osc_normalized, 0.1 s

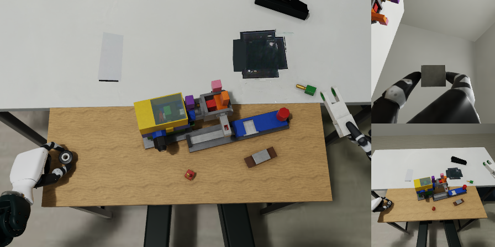R 388 -251 336, 62 79 3, -21 12 97, 31, tips 8 70 188, 24 122 187, 7 87 132, -14 98 127, -34 112 121. L 384 353 28, 38 -61 -69, 87 50 3, 37, tips 10 98 185, 0 140 196, 15 94 146, 37 102 140, 57 114 131. Camera 180 39 1017, 29 0 -96, 1 -100 0

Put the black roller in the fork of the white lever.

[-0.003, 0.048, -0.018, -0.027, -0.024, 0.019, 1.00, 0.000, 0.000, 0.000, 0.000, 0.000, 0.000, 0.000, 0.000, 0.000, 0.000, 0.000, 0.000, 0.000, 0.000, 0.000, 0.011, 0.004, 0.048, -0.003, -0.007, -0.031, 1.00, 0.000, 0.000, 0.000, 0.000, 0.000, 0.000, 0.000, 0.000, 0.000, 0.000, 0.000, 0.000, 0.000, 0.000, 0.000]
